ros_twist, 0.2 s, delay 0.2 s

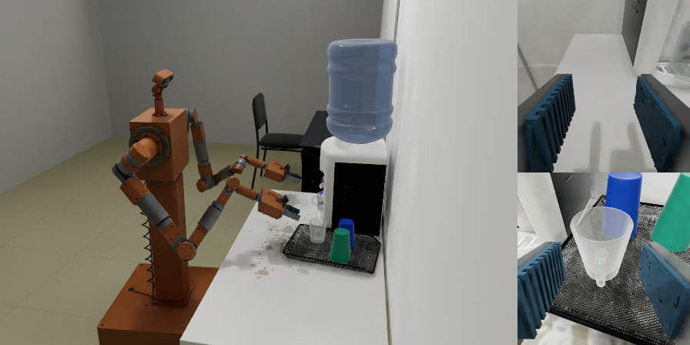R 608 -213 123, 90 6 -42, 7 -100 0, 46. L 603 224 109, 94 -11 -31, -11 -99 2, 36. Base. Camera 641 -1914 922, -10 93 -34, 99 11 0

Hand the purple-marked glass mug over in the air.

right_twist: {linear: {x: 0.000, y: 0.000, z: 0.000}, angular: {x: 0.00, y: 0.00, z: 0.00}}
right_gripper: {position: 0.046}
left_twist: {linear: {x: 0.061, y: -0.201, z: -0.049}, angular: {x: 0.04, y: -0.13, z: 0.32}}
left_gripper: {position: 0.035}
cmd_vel: {linear: {x: 0.000, y: 0.000}, angular: {z: 0.00}}
